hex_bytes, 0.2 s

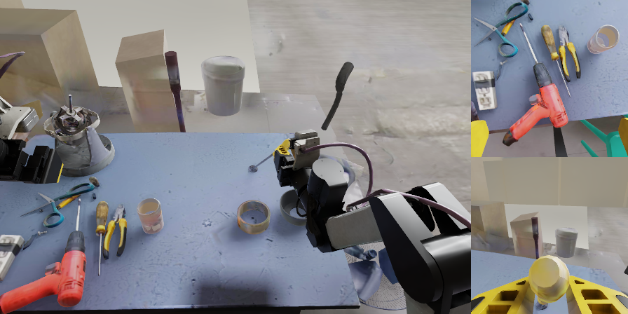R 122 495 610, -26 -7 96, 96 -1 26, 22. L -369 401 424, 6 89 44, 100 -2 -8, 94. Camera 709, 0 65 76, 100 0 0

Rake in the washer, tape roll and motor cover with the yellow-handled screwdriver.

80B72F7638697CF804FFF800800800800800800000
